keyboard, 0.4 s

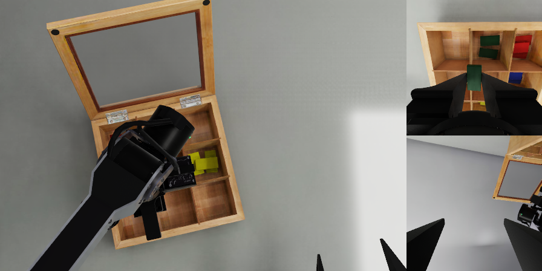R 235 646 -58, -24 5 97, -96 12 -24, 88. L -62 763 41, 0 100 -3, -22 3 98, 21. Camera 869, 4 98 17, 100 -4 0

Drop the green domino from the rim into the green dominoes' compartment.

L> a25 f28 w14 i1 x7
